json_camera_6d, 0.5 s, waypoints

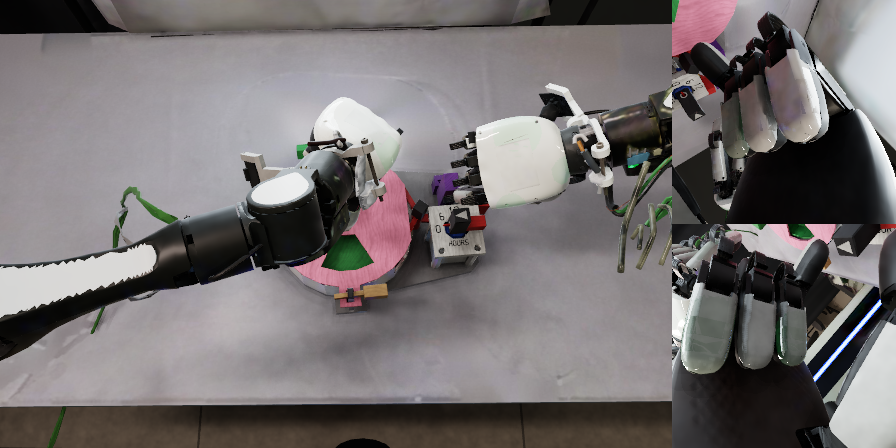R 187 -40 752, -13 49 86, 99 2 14, 35, tips 32 100 74, 37 43 79, 25 72 2, 41 69 -11, 56 66 -23. L 13 -30 741, 29 54 79, 41 -81 41, 27, tips 29 -100 74, 32 -51 80, 11 -76 7, 25 -76 -5, 41 -76 -18. Camera 856, -3 -33 -94
{"right": {"position": [0.187, -0.040, 0.752], "rotation": [-0.057, -0.870, 0.489, 0.990, 0.015, 0.143], "gripper": 0.035, "thumb": [0.032, 0.100, 0.074], "index": [0.037, 0.043, 0.079], "middle": [0.025, 0.072, 0.002], "ring": [0.041, 0.069, -0.011], "little": [0.056, 0.066, -0.023]}, "left": {"position": [0.013, -0.030, 0.741], "rotation": [-0.865, -0.208, 0.457, 0.413, -0.813, 0.411], "gripper": 0.027, "thumb": [0.029, -0.100, 0.074], "index": [0.032, -0.051, 0.080], "middle": [0.011, -0.076, 0.007], "ring": [0.025, -0.076, -0.005], "little": [0.041, -0.076, -0.018]}}

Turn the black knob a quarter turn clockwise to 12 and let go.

{"right": {"position": [0.183, -0.039, 0.753], "rotation": [-0.064, -0.870, 0.489, 0.989, 0.010, 0.147], "gripper": 0.043, "thumb": [0.032, 0.101, 0.074], "index": [0.037, 0.042, 0.079], "middle": [0.025, 0.072, 0.002], "ring": [0.041, 0.069, -0.011], "little": [0.056, 0.066, -0.023]}, "left": {"position": [-0.179, 0.001, 0.747], "rotation": [-0.867, -0.197, 0.457, 0.405, -0.813, 0.419], "gripper": 0.034, "thumb": [0.029, -0.100, 0.073], "index": [0.031, -0.052, 0.079], "middle": [0.011, -0.076, 0.007], "ring": [0.025, -0.076, -0.005], "little": [0.041, -0.076, -0.018]}}
